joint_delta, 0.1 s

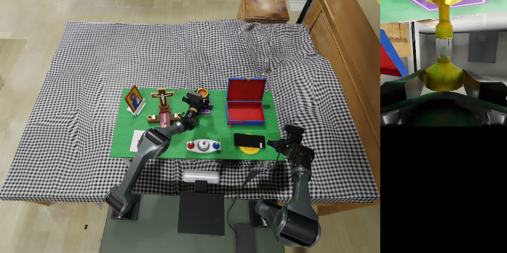R joints -20 67 -41 3 39 -6, 268 -381 458, 51 -14 -85, 28 96 0, 25. L joints -34 145 -95 -27 -36 19, 578 -23 383, 94 -31 -17, 31 95 0, 60. Camera -138 21 1347, 47 1 -88, 5 -100 2

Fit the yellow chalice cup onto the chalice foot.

R500500500500500500501 L500509495492500503495
